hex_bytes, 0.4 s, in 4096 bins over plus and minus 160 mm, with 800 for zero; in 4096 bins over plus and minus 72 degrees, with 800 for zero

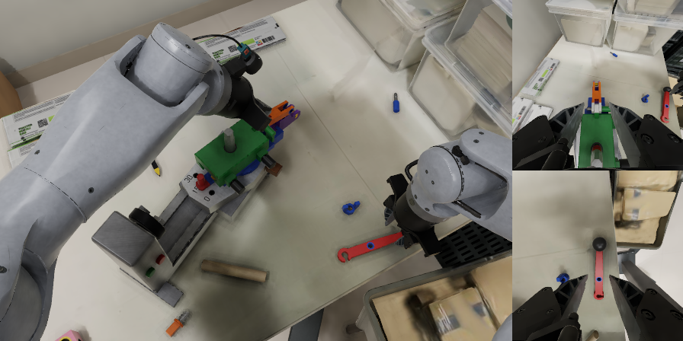R 247 748 260, -9 100 -2, 31 1 -95, 34. L 2 614 437, 44 80 40, 67 0 -74, 40. Camera 809, 0 89 46, 100 0 0

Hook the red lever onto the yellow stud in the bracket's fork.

7FE81091F8027EE8028FE800800800800800800858
